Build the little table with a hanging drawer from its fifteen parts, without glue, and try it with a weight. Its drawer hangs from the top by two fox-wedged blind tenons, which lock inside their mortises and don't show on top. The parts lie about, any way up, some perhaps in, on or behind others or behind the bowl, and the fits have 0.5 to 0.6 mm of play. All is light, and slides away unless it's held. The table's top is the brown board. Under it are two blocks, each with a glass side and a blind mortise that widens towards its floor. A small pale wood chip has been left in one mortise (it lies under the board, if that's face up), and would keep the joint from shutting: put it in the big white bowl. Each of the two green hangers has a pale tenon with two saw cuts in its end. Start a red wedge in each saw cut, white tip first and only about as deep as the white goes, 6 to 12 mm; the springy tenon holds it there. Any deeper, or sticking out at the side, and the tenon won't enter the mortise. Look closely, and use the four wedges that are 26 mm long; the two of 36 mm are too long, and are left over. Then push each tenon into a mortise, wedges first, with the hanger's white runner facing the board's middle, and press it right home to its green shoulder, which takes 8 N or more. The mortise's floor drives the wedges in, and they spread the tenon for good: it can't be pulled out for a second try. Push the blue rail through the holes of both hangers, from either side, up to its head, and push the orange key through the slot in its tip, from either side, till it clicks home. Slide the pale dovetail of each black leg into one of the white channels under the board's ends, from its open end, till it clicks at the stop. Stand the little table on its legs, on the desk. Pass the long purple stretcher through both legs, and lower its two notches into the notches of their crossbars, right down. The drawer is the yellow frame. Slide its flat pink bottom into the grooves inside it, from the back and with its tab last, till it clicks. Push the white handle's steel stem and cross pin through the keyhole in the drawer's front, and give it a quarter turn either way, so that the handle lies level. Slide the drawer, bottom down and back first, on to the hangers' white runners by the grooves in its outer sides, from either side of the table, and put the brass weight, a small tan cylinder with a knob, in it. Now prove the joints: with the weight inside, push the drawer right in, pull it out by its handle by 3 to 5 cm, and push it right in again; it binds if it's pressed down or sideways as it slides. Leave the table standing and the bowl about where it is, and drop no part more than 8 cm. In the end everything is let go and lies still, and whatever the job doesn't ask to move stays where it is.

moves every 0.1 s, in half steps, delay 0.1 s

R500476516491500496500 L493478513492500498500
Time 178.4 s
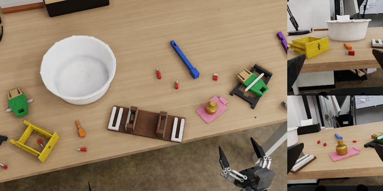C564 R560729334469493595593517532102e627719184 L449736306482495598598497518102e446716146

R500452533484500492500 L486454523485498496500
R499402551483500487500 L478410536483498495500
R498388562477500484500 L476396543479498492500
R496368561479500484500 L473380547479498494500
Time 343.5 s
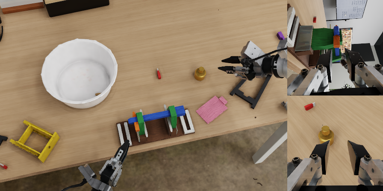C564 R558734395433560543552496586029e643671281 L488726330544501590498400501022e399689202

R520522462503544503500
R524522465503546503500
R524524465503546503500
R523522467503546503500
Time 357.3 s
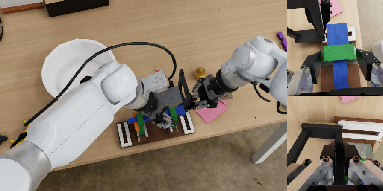C564 R528743360450587497523509403011e625659298 L522736352550586512522501403052e438638273

R507500465 L499502504
R507500465 L497502503
R507500465 L497502503
R507500467 L497502503
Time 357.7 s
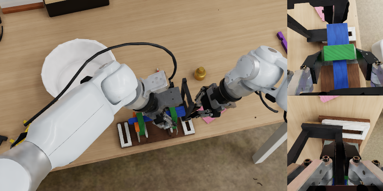C564 R530743353450587497523509403011e630659294 L522736351550586512522500402052e438638273

R506500470 L497502505
R506500470 L497502505
R502500478 L493502511
R500500477 L490502514
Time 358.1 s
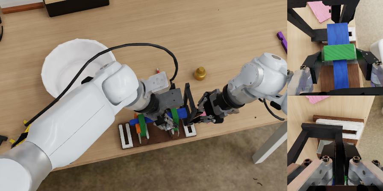C564 R532743350450587498522510403011e634659292 L523736350550586510521499402052e438638273

R499500473 L490502516
R500500469 L490502516
R500500467 L487502517
R499500467 L487502519
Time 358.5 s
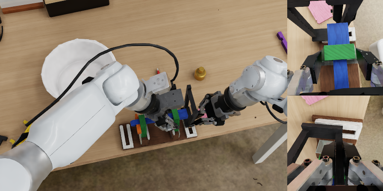C564 R532743349451587499521511403011e635659291 L524736349551586509521498402052e438638273

R497500472 L484502523503496503490
R494500476 L481502524503496503490
R494500478 L481502524505496503490
R494500478 L481502524505496503490
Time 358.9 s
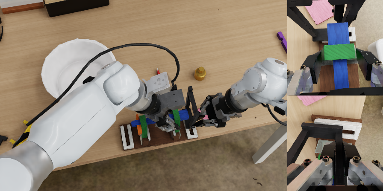C564 R533743348451587499521511403011e636659290 L525736348551586508520497402052e438638273

R494500478495496503490 L481502524505496503490
R494500478495496503490 L481502524505496503490
R494500478 L481502524505494503490
R494500478 L481502526505494503490
R494500478 L481502526505496503490
R492500477 L481502526505496503490
R492500477 L481502526505494503490
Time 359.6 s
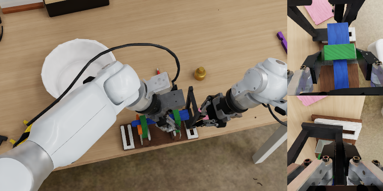C564 R533743348450587499521511403011e636659290 L525736348551586508520497402052e439638273

R492500477 L479502525505494503490
R492500477 L479502525505494503490
R496500476496496501490 L484502523507494504490
R498500475494496500490 L486502521507494504490
R500500475492496500490 L489502520508496502490
R502500484 L491502518508496502490
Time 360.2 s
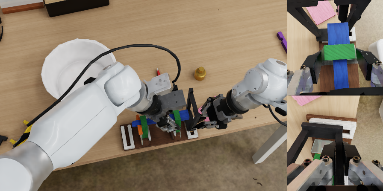C564 R533743345450587497522509403011e637659289 L525736348550586509521499402052e438638273

R503500490 L496502515506496502490
R507500489496500501490 L499500512505498503490
R505500489 L497500512
R503500490 L494500513
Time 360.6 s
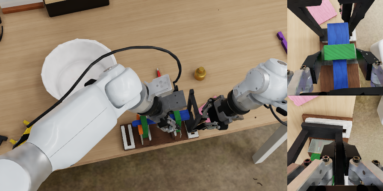C564 R534743345450587496522508403011e637659289 L525736349550586511521500402052e438638273

R500500492 L494500515
R500500492 L492500514
R500500492 L492500514
R500500492 L492500514
R500500492 L492500514
R500500492 L492500514
R500500492 L492500514
R500500492 L492500514
R500500492 L492500514
R500500492 L492500514
R500500492 L492500514
R501500490 L492500516
R501500490 L491500518
R501500488 L491500520
R499500487 L489500524
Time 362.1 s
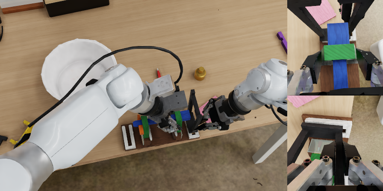C564 R535743344450587495521507403011e637659289 L526736348550586511521500402052e438638273

R499502487 L487500526504496501490
R497502487 L487500527506496502490
R497502489 L487500527506496502490
R497502489 L487500526506496502490
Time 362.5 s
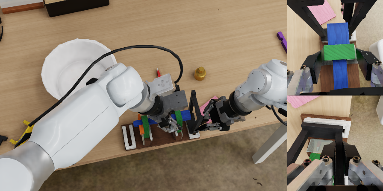C564 R535743344450587496521507403011e638659288 L526736348550586510520499402052e439638273

R496502491 L485500525506496502490
R496502491 L485500525506496502490
R496502493 L485500525506496502490
R496500493 L485500525505496503490
R496500493 L485500525505496503490
R497500495 L485500525506496502490
R497502495 L485500525506496502490
R497502497 L485500525506496502490
R497500497 L485500525505496503490
R497500497 L485500525505496503490
R497500497 L485500525506496502490
R497500497 L485500525506496502490
R497500497 L485502525506496502490
R497500497 L485500525505496503490
R497500497 L485500525505496503490
R499500498 L493500513504498501490
R500500500 L500500500500500500490
R500500500500500500514 L499500502500500500514
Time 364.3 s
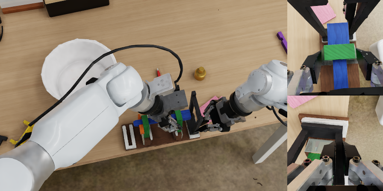C564 R535743343450587495522507403011e638659288 L526736348550586510520499402052e439638273

R500500500500500500512 L499500504500500500514
R501500504500500500509 L498498506502500501512
R505502514 L502492509
R506502516 L501490511
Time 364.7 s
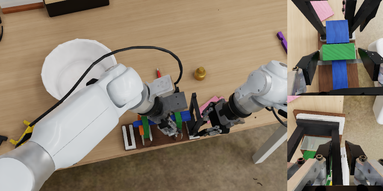C564 R534742341450586493523505403022e638659288 L526737348550586509520498402064e439639273

R505502512 L502490509
R504502507 L502490509
R517478507 L489470503
R530454506 L475448500
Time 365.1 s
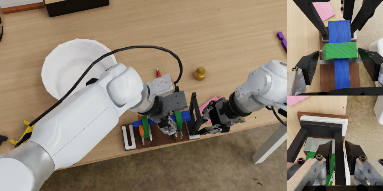C564 R535742342450586493523506403022e638658288 L525736348550586509520499402065e438638273

R530444512 L474446497
R523450508 L481456495
R512472503 L491476494
R503488503 L499490496
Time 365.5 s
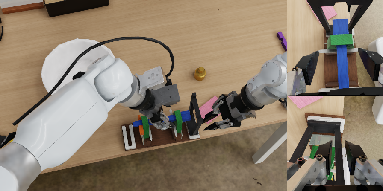C564 R540734343450586494522505403022e641656285 L520727348550586510521500402065e435633270

R500494500 L503500495
R499494502 L505500497
R499496502 L503498497
L503498497
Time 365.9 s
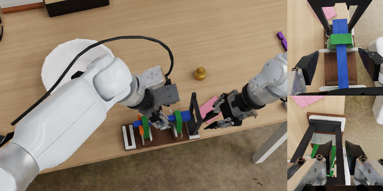C564 R541733343450586494522506403022e641655285 L520726348550586510520500402065e435632270

hold
hold
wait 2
L490472499500498500500
L478444496501496498500
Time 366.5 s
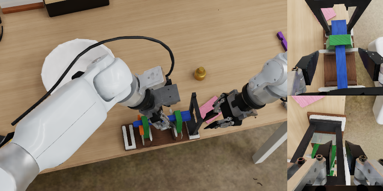C564 R541733343450586494522506403022e641655285 L520726347550586510520499402065e433632268

L439442496507474498464
L406462490511454499464
L390480477511448499475
L396486472511448499493e419488400
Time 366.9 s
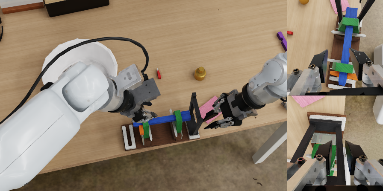C564 R541733343450586494522506403022e641655285 L504716348546585527544505410033e421628256

L396496472511448499500e432492404
L391504473510448501500
L391514473510446501500
L395518474511446499500
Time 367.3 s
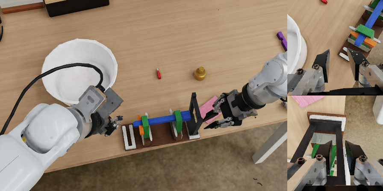C564 R541733343450586494522506403022e641655285 L480715345530581551576511436030e406629237

L395522474511448499500e468516432
L393524476511446499500e476510442
L390522477511446499500
L390524477509446498500
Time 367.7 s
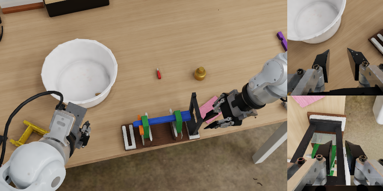C564 R541733343450586494522506403022e641655285 L456718342506575566595515474030e399634223

L390526477509444498500
L390526477511444499500
L390528477511446499500
L388528477509446498500
